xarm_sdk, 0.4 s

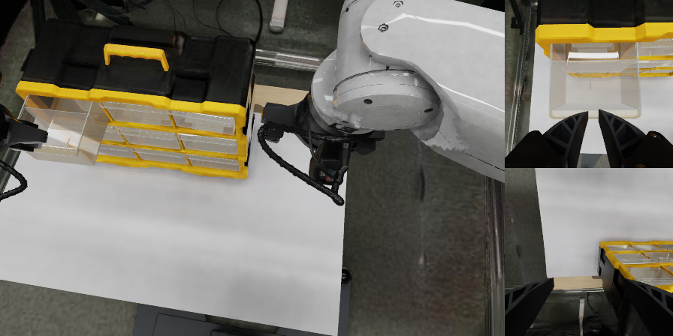R 379 -68 361, 17 14 -98, -7 99 13, 79. L 325 346 317, 29 1 -96, 4 -100 0, 22. Camera 125 -34 844, 37 6 -93, 17 -99 0
right.set_servo_cartesian([379.1, -68.4, 360.7, 172.1, 10.0, -177.4])
right.set_gripper_position(838)
left.set_servo_cartesian([324.7, 345.8, 317.1, 179.8, -16.7, 2.1])
left.set_gripper_position(233)

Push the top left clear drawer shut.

right.set_servo_cartesian([379.2, -68.5, 360.7, 172.1, 10.0, -177.4])
right.set_gripper_position(849)
left.set_servo_cartesian([317.1, 346.2, 288.4, 179.8, -20.3, 2.2])
left.set_gripper_position(243)
